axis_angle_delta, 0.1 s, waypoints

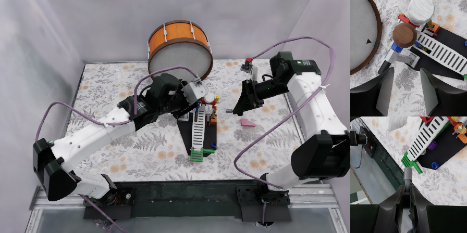R 261 -188 246, 10 77 -63, 48 -60 -64, 9. L 290 -4 255, 56 -63 -54, -83 -43 -35, 42. Camera -126 23 853, 51 2 -86, 0 -100 -2

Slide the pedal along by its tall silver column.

right position: -2.7 -0.4 2.6; rotation: -0.27 0.54 -0.80 24.0; gripper: 0.0
left position: 1.0 1.6 -2.0; rotation: -0.44 -0.04 0.90 25.0
